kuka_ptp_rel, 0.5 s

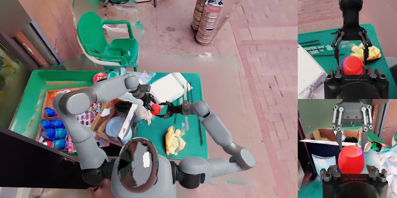R joints -34 28 -6 113 47 -28 -51, 409 -65 295, 16 88 -45, 98 -17 0, 80. L joints 106 76 -61 -98 -97 8 48, 411 -52 333, -9 -49 -86, -98 18 0, 52. Camera -83 -46 1417, 45 3 -89, 4 -100 -1

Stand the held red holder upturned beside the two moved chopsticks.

R: PTP_REL {A1 2.12, A2 0.10, A3 -2.41, A4 0.08, A5 0.87, A6 -0.04, A7 1.46}
R: GRIP(11.4)
L: GRIP(10.9)
